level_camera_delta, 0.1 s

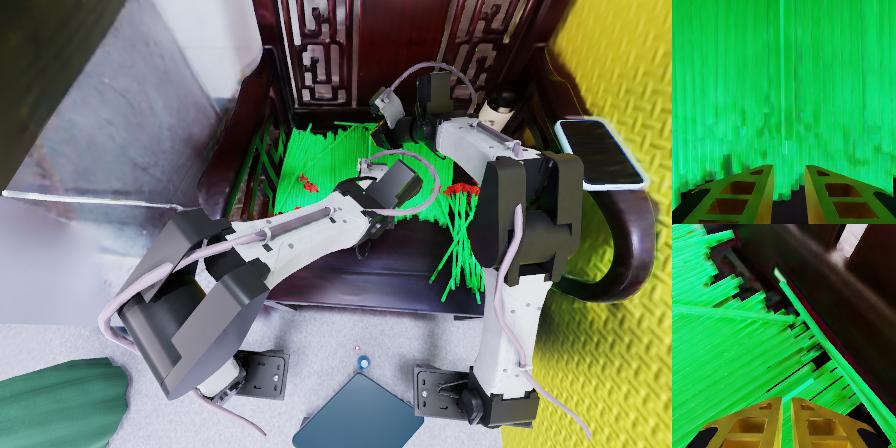R 78 559 471, -61 63 49, 62 -1 78, 3. L 51 566 263, 6 86 50, 100 -2 -9, 15. Camera 613, -4 93 37, 100 4 0

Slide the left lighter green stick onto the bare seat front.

R501524489494501499499 L495520496497500504501
